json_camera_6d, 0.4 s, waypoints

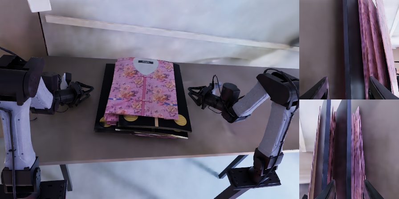R 199 -39 1024, -76 -39 52, 14 69 71, 30. L -266 -33 931, 65 -19 74, 53 -59 -61, 45. Camera 755, 17 -66 -73
{"right": {"position": [0.199, -0.039, 1.024], "rotation": [0.632, -0.615, 0.471, 0.138, 0.687, 0.713], "gripper": 0.030}, "left": {"position": [-0.266, -0.033, 0.931], "rotation": [-0.548, -0.787, 0.284, 0.529, -0.589, -0.611], "gripper": 0.045}}

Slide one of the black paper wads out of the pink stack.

{"right": {"position": [0.180, -0.033, 1.025], "rotation": [0.629, -0.619, 0.470, 0.143, 0.687, 0.713], "gripper": 0.030}, "left": {"position": [-0.250, -0.029, 0.940], "rotation": [-0.552, -0.785, 0.281, 0.529, -0.591, -0.609], "gripper": 0.044}}
